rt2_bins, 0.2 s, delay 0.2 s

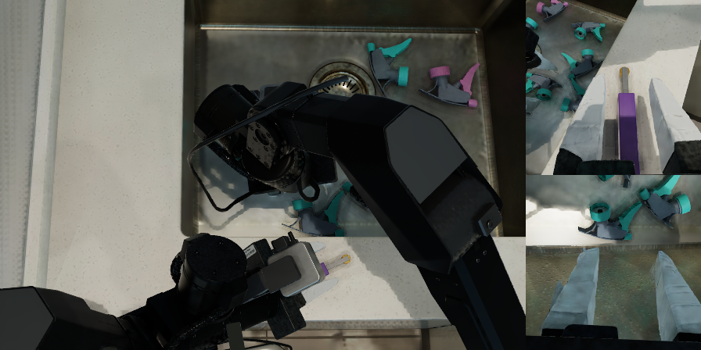R 353 -173 153, 4 -31 -95, -9 -95 30, 45. L 228 -147 262, 22 -86 -46, -97 -24 0, 36. Camera 149 -25 1063, 24 -10 -97, -19 -98 5

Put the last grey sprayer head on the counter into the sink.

0 127 128 143 128 129 128 140 128 128 128 128 128 128 164
